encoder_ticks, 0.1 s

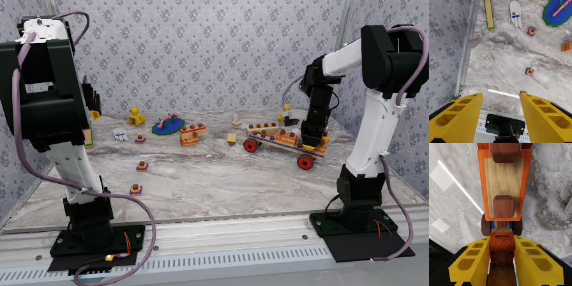R joints 1 91 63 -63 -2 -54, 268 -295 80, 0 3 -100, 82 -57 -2, 31. L joints 19 67 72 -73 3 6, 235 378 216, 36 7 -93, 22 -98 1, 58. Camera -441 78 510, 86 -8 -50, -9 -100 0
2056,3082,2768,1334,2024,1432,31,2263,2813,2867,1214,2085,2117,58

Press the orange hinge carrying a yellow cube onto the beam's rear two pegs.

2026,3063,2746,1333,2031,1395,0,2263,2813,2867,1214,2085,2117,58
